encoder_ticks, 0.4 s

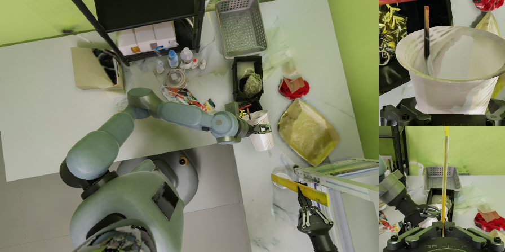R joints 64 -7 -80 112 68 -33 -52, 432 -243 400, 44 74 -50, 86 -51 -1, 3. L joints 23 -71 15 -107 -131 -24 -73, 519 -83 151, 48 -47 -74, 69 -33 65, 94. Camera 258 89 1052, 5 5 -100, 78 -62 1
2773,1973,1139,3320,2818,1675,1454,3,2309,1237,2223,834,561,1775,1215,94

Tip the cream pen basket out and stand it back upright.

2773,1973,1139,3320,2818,1675,1454,0,2350,1381,2237,662,568,1820,1269,78
